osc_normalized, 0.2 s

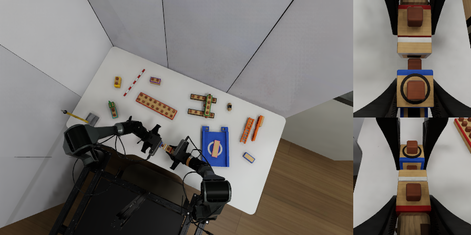R 197 -33 76, 8 85 -52, 100 -9 0, 31. L 203 41 70, -5 -50 -87, -100 9 0, 31. Camera 153 -96 1151, 20 10 -97, 42 -91 0

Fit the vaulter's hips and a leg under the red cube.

[0.000, 0.000, 0.000, 0.000, 0.000, 0.000, 1.00, 0.000, -0.013, -0.001, 0.000, 0.000, 0.000, 1.00]
